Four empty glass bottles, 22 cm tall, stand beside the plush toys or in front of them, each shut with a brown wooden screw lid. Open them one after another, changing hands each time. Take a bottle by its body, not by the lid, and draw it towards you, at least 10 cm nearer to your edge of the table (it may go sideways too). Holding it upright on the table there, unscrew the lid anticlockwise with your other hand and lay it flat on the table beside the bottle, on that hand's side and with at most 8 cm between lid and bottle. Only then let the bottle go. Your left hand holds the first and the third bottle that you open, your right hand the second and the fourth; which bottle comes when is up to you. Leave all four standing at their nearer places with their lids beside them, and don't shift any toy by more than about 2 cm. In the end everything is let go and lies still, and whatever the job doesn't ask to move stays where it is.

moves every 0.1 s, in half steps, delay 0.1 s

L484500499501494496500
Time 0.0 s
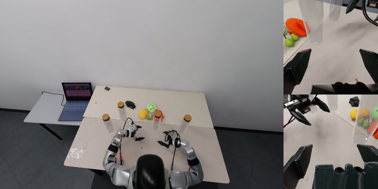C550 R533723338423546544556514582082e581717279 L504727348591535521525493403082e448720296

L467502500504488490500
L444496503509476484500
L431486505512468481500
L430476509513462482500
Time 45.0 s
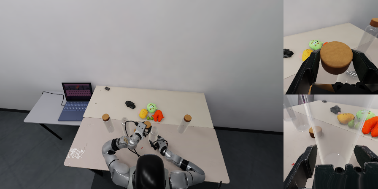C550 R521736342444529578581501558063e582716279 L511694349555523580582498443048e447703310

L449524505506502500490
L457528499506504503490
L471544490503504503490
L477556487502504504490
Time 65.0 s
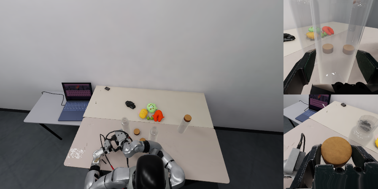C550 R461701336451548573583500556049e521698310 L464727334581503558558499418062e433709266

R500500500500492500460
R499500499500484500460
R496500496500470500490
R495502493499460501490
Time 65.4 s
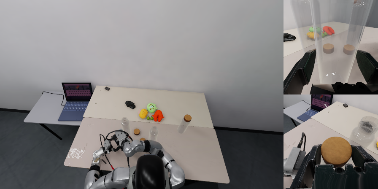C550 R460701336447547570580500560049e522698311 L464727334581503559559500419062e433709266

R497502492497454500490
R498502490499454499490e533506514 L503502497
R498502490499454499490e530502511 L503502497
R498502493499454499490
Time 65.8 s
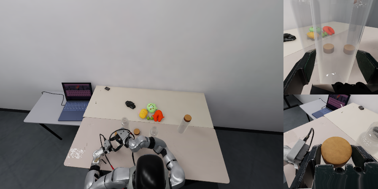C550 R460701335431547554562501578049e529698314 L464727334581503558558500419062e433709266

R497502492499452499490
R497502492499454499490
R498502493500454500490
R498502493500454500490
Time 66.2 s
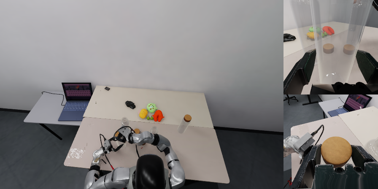C550 R459701334418547533538502593049e535696316 L464727334581503558558500419062e433709266

R500502492500454500490
R500502494499456499490
R501502493499456499490
R500502494499454499490
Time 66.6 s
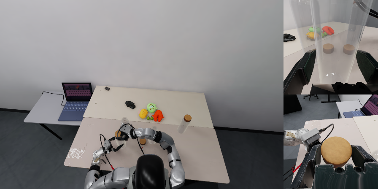C550 R459701333412547509511501599049e539692317 L464727334581503558558500419062e433709266

R501500493500454500490
R503500494499454501490
R503496494499456501490
R503494497499458501490
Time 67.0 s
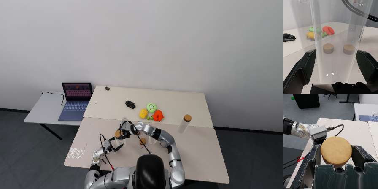C550 R459701332413547485484502599049e538688317 L464727334581503558558500419062e433709266

R504484498500468503490
R504476501502476504490
R503472500502484504490
R503474500500490503490
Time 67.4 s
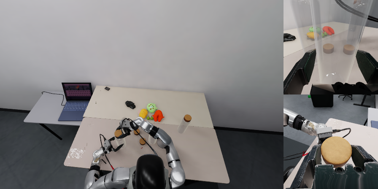C550 R459698332417546469466501594049e533684317 L464727334581503558558500419062e433709266

R503478500
R501478501500496503490
R501478501
R501476501500496503490
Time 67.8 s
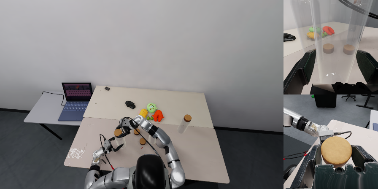C550 R459695332418546466462501593049e531682316 L464727334581503558558500419062e433709266

R501482501
R501488501
R503492503
R501492501
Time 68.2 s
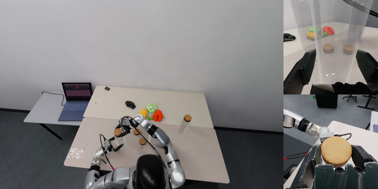C550 R459694331418546465461500592049e530681315 L464727334581503558558500419062e433709266

R503492503
R503492503
R503492503
R503492503
R503494503
R502492504
R503492503
R502494504
R501494501
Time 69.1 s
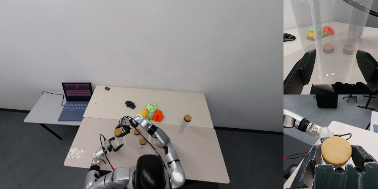C550 R459694331418546465460500592049e530681315 L464727334581503558558500419062e433709266

R503494503
R503494503
R521492503500504500490
R541490502500508497490
R561494495500514497490
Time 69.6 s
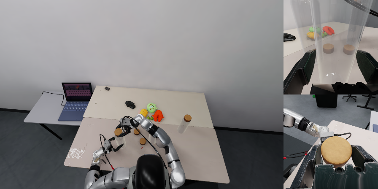C550 R461693332418547467462500593049e533681316 L464727334581503558558500419062e433709266

R566500481497514497490
R558512472497516497490
R543520464499516499490
R533540463499520499490
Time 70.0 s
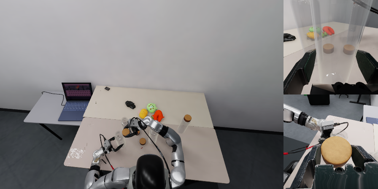C550 R474696331416550479475500597049e549686317 L464727334581503558558500419062e433709266

R526554462497524500490
R512558463497526503490
R505562467500530503490
R500554476500526503490
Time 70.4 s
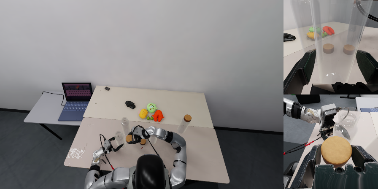C550 R477707326414551491490502599049e557694316 L464727334581503558558500419062e433709266

R499558483500528503490
R497566489500532503490e500574476
R498562487499526501490e496568475
R497560494503528503490
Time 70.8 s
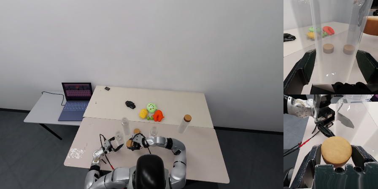C550 R477720322414550505508503600049e558706312 L464727334581503558558500419062e433709266

R499566507503532503490
R497558500502526504490
R499556507503526503490
R500560508503526503490
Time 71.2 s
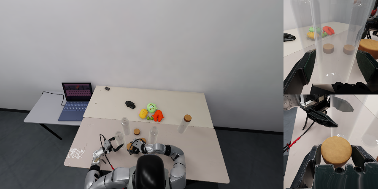C550 R477731323416550521526502597049e557717306 L464727334581503558558500419062e433709266

R500562508503526503490
R502540507503516503490
R499530504501510501490
R497530503500506503490
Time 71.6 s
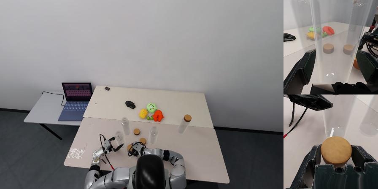C550 R477741325419549534539501592049e557723300 L464727334581503558558500419062e433709266

R499536501499506501490
R499528499499504501490
R496522496499504501490
R497518494
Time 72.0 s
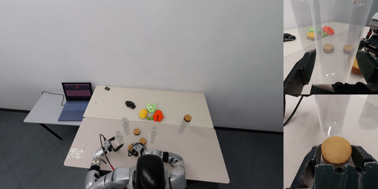C550 R478747326421549538544500590049e557725298 L464727334581503558558500419062e433709266

R497518494
R497516494500502503490
R498518496
R495514493
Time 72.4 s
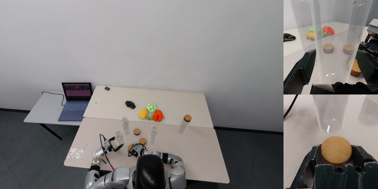C550 R478749327422549540545500589049e556726297 L464727334581503558558500419062e433709266

R495506493
R497506492
R498506490
R498506490
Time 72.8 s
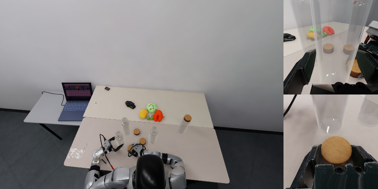C550 R477750327422547541546500589049e556726297 L464727334581503558558500419062e433709266

R499506489
R499506489
R498506490
R498506490
R498506490
R498506490
R498506490
R498506490
R500506492
R500506492496498499534
R500506492496498499534
R500502494497500500529
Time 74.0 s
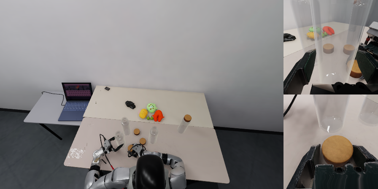C550 R477751326422548539545500589063e556726297 L464727334581503558558500419062e433709266

R499494501500502503509
R499492501
R499492501
R499492501
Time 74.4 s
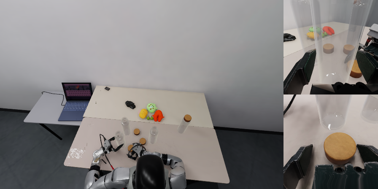C550 R477752326422549539545501589081e556726296 L464727334581503558558500419062e433709266

R501478501
R506466500
R518454498502502504500
R530452497503506506500
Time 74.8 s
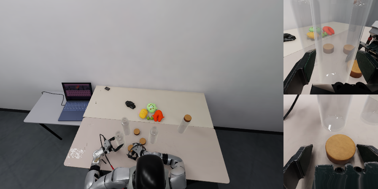C550 R478749325422549539545501589081e558726296 L464727334581503558558500419062e433709266

R549454490503510508500
R564460485503514511500
R555468490505512510500
R553470492506512514500
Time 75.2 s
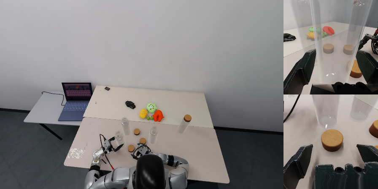C550 R488744323424548544550501586081e566724293 L464727334581503558558500419062e433709266

R563476495508514512500
R578478497511518512500
R573474496512518514500
R574478499512518514500
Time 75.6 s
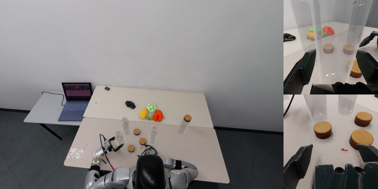C550 R500744321427544552559502581081e576721284 L464727334581503558558500419062e433709266

R575480500512518514500
R575482506514518515500
R578484509513518512500
R580486513513518509500
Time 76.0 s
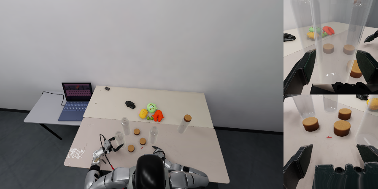C550 R515743320431538562568502573081e585714273 L464727334581503558558500419062e433709266

R580488516513520509500
R582492517512520508500e513468468
R583494518512520508500
R585492525512520505500
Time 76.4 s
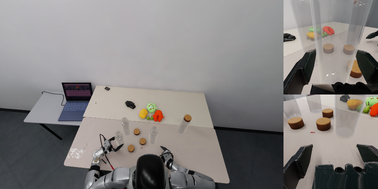C550 R531744321439532573577502564081e588706267 L464727334581503558558500419062e433709266

R585494531510522504500
R586498530507524504500
R587498532506524503500
R588496537506524503500
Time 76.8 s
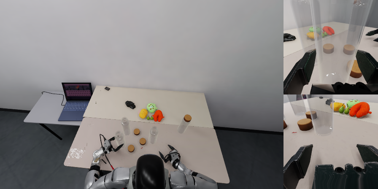C550 R543744325447527580583501555081e589704265 L464727334581503558558500419062e433709266

R588496539506524503500
R589496542504524501500
R587494546506524500500
R586492548506524500500
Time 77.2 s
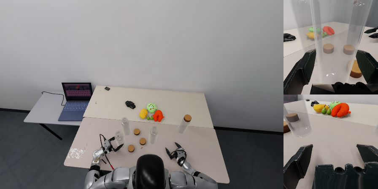C550 R556745332457525587590502544081e589704265 L464727334581503558558500419062e433709266

R589488545506524500500
R590486541507524501500
R585484537507524501500
R565484529506518500500
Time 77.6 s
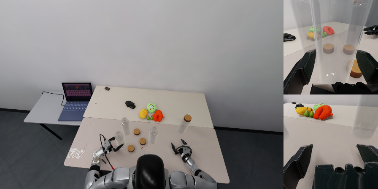C550 R569744338467523592594502533081e589704266 L464727334581503558558500419062e433709266

R558484520507516498500
R553484513507514498500
R552484511508514500500
R546484509507512498500
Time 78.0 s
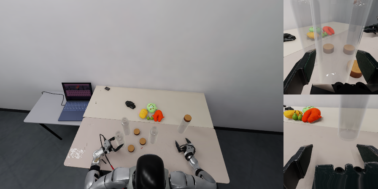C550 R577744341474521594597502526081e589705267 L464727334581503558558500419062e433709266

R541486508507510498500
R537484509507508498500
R536484508507508498500
R533484508506508497500
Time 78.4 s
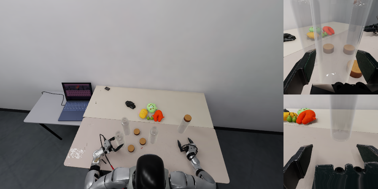C550 R581743342478519596597502522081e589706267 L464727334581503558558500419062e433709266

R533482508506508497500
R532484507506508497500
R526484507506506497500
R519484506506506497500
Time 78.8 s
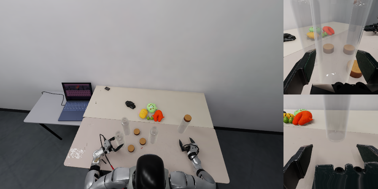C550 R584743342480518596598502520081e589706267 L464727334581503558558500419062e433709266

R516486506504504498500
R514486505504504498500
R514486505504504498500
R516486503504504498500
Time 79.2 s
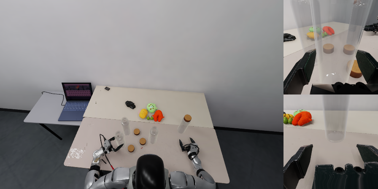C550 R584743342480518596598502520081e588707267 L464727334581503558558500419062e433709266

R516486503504504498500
R516486503503504497500
R516488503504504496500
R514488505503504497500e500500494
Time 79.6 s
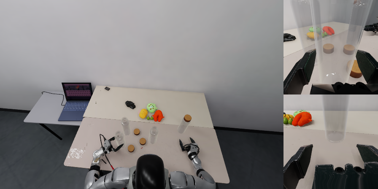C550 R584743342480517596598502520081e588707267 L464727334581503558558500419062e433709266

R514488505504504496500
R513488504
R510486504
R511488502
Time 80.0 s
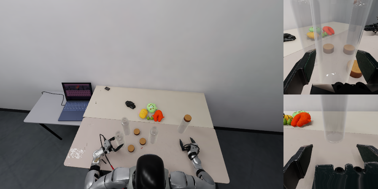C550 R585742342481517597598502519081e588707266 L464727334581503558558500419062e433709266

R511488502
R511488502
R510488504
R510488504
R511488502
R511488502
R511488502
R510486525 L498494496500502500520
R508484545 L497490494500504500520
R507486558503500494500 L482460490503514500516
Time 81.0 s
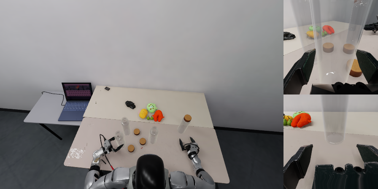C550 R584741345481516597598502519081e588708267 L464729334581505558558497419072e433709266

R507494555 L470426489510522498500
R510494552 L461414489510522495500
R513496533 L473432494510514495500
R513496528 L476440500510512495500
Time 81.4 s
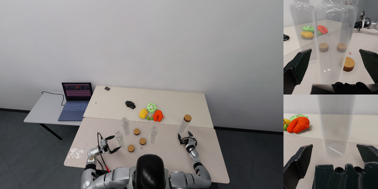C550 R583741355480515597598502520081e586711273 L459722330588507548548496412081e430703267

R510494528501500496500 L477444501510512495500
R510490531 L477444501510510498500
R514492523 L482450502510508498500
R514492518 L485456502510508498500
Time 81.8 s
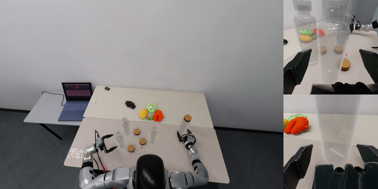C550 R582741359479516596598502521081e585713277 L456716329591506541542496409081e429700269

R512490516 L488460505511506497500
R512488516 L489462503510506498500
R512488516 L490464502510506498500
R514488515 L489464503510506498500
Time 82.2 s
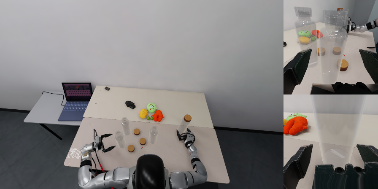C550 R582742362479517596598502521081e584714279 L454713329592506538538495408081e428699271

R512488514 L490464505511504497500
R513488509 L493470505510502498500
R513488506 L497474503511502499500
R514486505 L499476504511502499500
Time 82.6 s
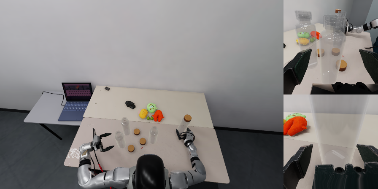C550 R582742363479517596598501521081e583714280 L452711328593505535536495407081e428698272

R514484505 L500478506511500499500
R513484504 L499478507511500499500
R513484504 L499478507511500499500
R514484505 L500478506511500499500
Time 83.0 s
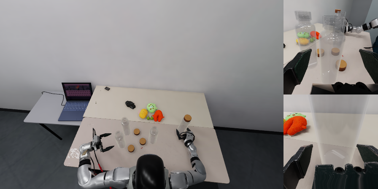C550 R582742363479517596598502521081e583714281 L452710328594505535535495407081e428698272

R513484504 L500480506510500498500
R514484505 L499480504510500498500
R514484505 L500478506511500499500
R514484505 L500480506511500499500
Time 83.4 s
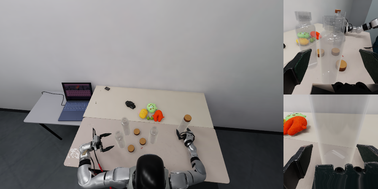C550 R582742363479517596598502521081e583714281 L452710328594505535535495407081e428698272

R514484505 L500478506511500499500
R513484504 L500478506511500499500
R511488502 L500478506511500499500
R509490502 L500478506511500499500
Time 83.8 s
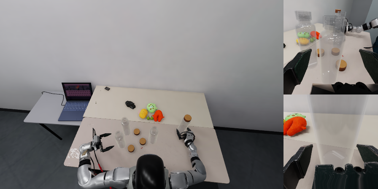C550 R582742364479517596598501521081e583714281 L452710328593505535536495407081e428698272

R509490502 L500478506511502499500
R509490502 L502484504508502500500
R507490501 L500486503507500498500
R507490501 L499488501
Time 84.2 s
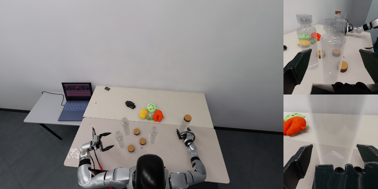C550 R583742364479517596598501521081e583714281 L452709329593504535536497407081e428697272

R506490503 L500488503506500500500
R506490503 L500486503507502498500
R506490503 L500486503506502500500
R506490503 L500488503506500500500
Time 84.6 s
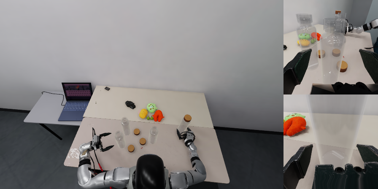C550 R582742364479517596598501521081e583714281 L452709329593504535535497407081e428697272

R506490503 L500490503
R506492503 L499488504506500500500
R504494501 L500486503507500498500
R503496500 L500488503507500498500
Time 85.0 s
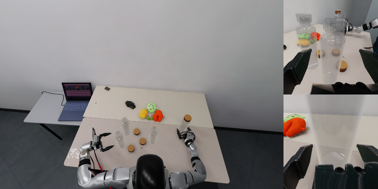C550 R583741364479516597598500521081e583714281 L452709329594505535535496407081e428697272

L500488503507500498500
L500486503507500498500
L500488503507500498500
L500486503507500498500
L500486503508500500500
L500486506508500500500
L502488504507500498500
L500488503506500500500
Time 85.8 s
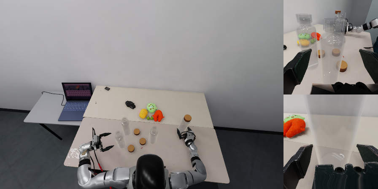C550 R583740364480516597598500521081e584713281 L452709329593504535535497407081e428697272

R500500500500500500460 L500490503
R500500500500500500460 L500488503506502500500
R501500501500500500460 L500488503507502498500
R501502499500500500460 L500488503506500500500
